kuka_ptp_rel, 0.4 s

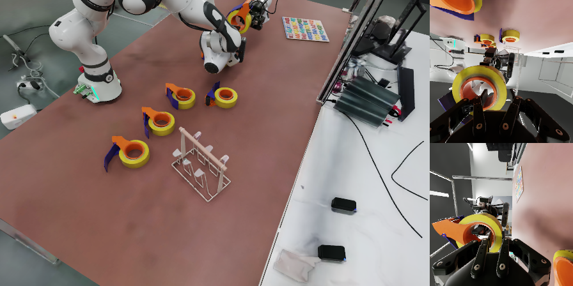R joints 4 41 34 -114 106 120 -70, 441 46 209, -4 100 2, 2 2 -100, 28. L joints 5 29 -32 -125 -106 112 -30, 481 59 263, 4 -100 3, 99 3 -10, 61. Camera 851 -1134 873, -22 55 -80, 89 45 6

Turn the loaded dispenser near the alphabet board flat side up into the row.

R: PTP_REL {A1 -1.27, A2 -0.98, A3 -0.18, A4 -1.52, A5 -0.70, A6 -0.91, A7 0.03}
R: GRIP(0.5)
L: PTP_REL {A1 3.20, A2 -3.05, A3 2.21, A4 -3.75, A5 3.12, A6 -3.87, A7 -0.93}
L: GRIP(60.6)
